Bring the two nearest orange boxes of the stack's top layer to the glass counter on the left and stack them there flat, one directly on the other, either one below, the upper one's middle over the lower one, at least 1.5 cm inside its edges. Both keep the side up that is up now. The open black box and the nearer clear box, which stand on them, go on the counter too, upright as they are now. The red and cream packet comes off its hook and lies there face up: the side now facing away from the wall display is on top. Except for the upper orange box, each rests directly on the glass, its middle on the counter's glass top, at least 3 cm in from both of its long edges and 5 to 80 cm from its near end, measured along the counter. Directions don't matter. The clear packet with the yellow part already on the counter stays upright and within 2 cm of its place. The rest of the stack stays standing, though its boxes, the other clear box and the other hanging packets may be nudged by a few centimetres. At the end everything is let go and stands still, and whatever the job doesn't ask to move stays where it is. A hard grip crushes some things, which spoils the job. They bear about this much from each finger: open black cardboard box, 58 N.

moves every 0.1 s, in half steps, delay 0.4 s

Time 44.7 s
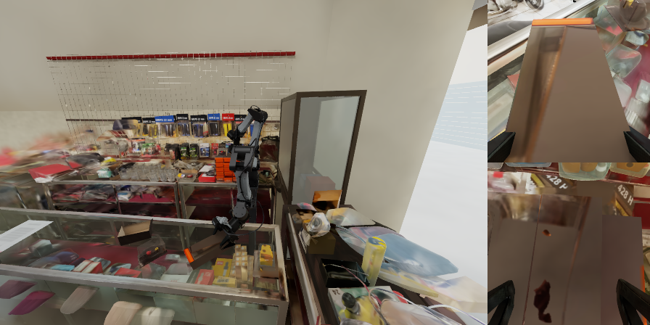C517 R477598633496581558600500508091 L466642405428551453442492581066

L503504497
L503504501
L503504501
L503504501
L503504501
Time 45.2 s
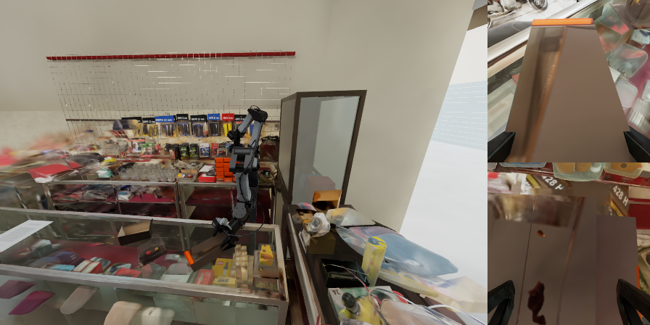C517 R478598634497581559600498507091 L466643404429551451440494580066

L503504501
L503504501
hold
hold
hold
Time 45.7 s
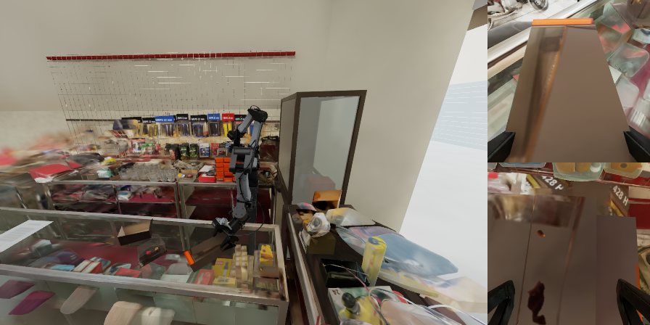C517 R478598634497581559600498507091 L467643404430551451440495580066

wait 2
R501516502 L503502501502498499533
R503530503 L501500502502500499533
R499544490 L501500502502500499519
R499548475497496497500
R507528483498496501500
R520520483494494500500
R531518484491494499500 L509468508
